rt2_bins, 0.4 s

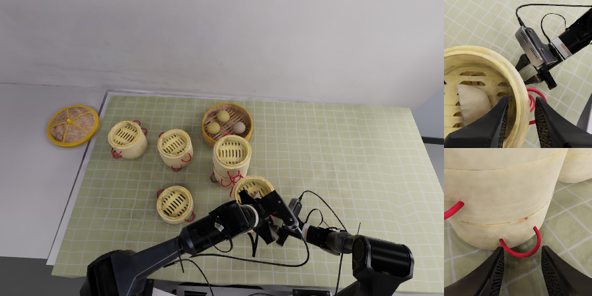R 268 -154 21, 37 78 -51, 90 -43 0, 36. L 233 -100 242, 27 -45 -85, -86 -51 0, 27. Camera 76 19 926, 46 2 -89, 7 -100 1

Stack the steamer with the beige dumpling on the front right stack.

0 128 128 128 128 128 128 255 128 128 128 128 129 128 181
